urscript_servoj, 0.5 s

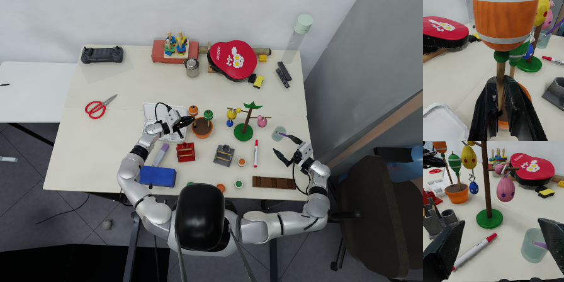R joints -35 -86 65 27 99 -31 61, 324 -279 151, 69 71 -17, 72 -70 -1, 82. L joints -72 58 -82 31 -83 -13 -42, 415 90 142, 49 -84 -20, -86 -50 -1, 7. Camera -5 -18 1004, 35 2 -94, 6 -100 0
servoj([-0.6135, -1.5018, 1.1308, 0.4764, 1.7198, -0.5395, 1.0725]) # right
rq_move(1) # right
servoj([-1.2600, 1.0156, -1.4308, 0.5437, -1.4562, -0.2354, -0.7320]) # left
rq_move(234) # left

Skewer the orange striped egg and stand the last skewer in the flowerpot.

rq_move(0) # right
servoj([-1.2317, 0.9936, -1.4332, 0.5664, -1.4558, -0.2679, -0.7344]) # left
rq_move(255) # left
